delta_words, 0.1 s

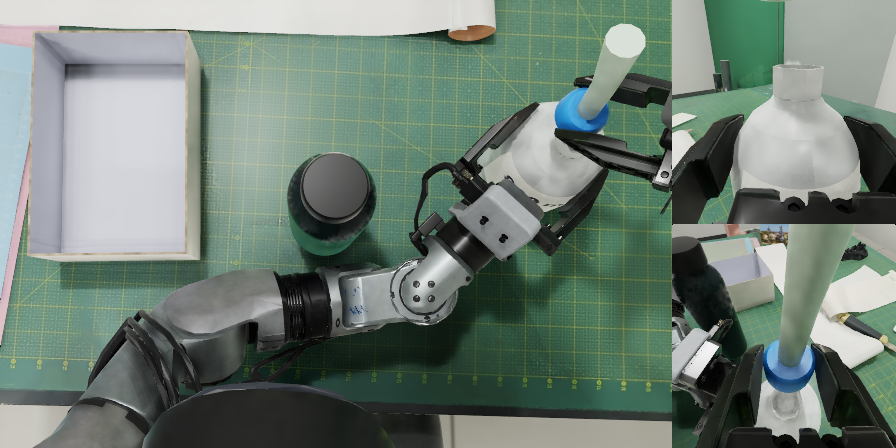R 207 552 142, -83 42 36, 41 2 91, 35. L 224 640 134, 70 -14 70, 71 0 -71, 75. Camera 784, 5 99 10, 100 -5 0

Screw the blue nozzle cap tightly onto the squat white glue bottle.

R right 16 down 11 near 7 tipnear 2 ccw 1 tipright 1 close 35 L close 13
